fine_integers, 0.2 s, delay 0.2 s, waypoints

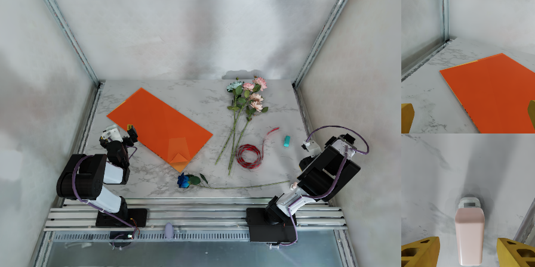R 210 -503 50, 16 5 -99, 33 -94 0, 48. L 353 353 124, 94 30 -16, 32 -94 13, 93. Camera -162 -8 967, 51 -1 -86, -1 -100 1
20982,-50271,4981,-30636,-5168,-2611,4827,35299,35254,12384,-22466,-5036,-19569,9300

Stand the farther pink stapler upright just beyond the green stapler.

21193,-50401,2768,-30548,-4940,-2483,4748,35303,35258,12410,-22456,-5040,-19580,9300
